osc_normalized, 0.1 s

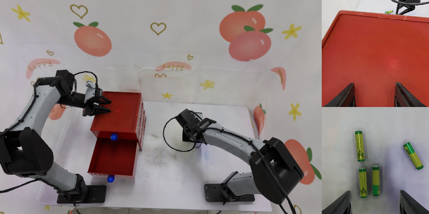R 246 -179 62, 36 -7 -93, -12 -99 3, 49. L 313 191 229, 9 -83 -55, -99 -10 -1, 41. Camera -89 -44 866, 52 2 -85, -1 -100 -2

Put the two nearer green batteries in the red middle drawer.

[-0.002, 0.003, 0.003, 0.004, 0.004, -0.005, -0.03, 0.000, 0.000, 0.000, 0.000, 0.000, 0.000, 0.19]
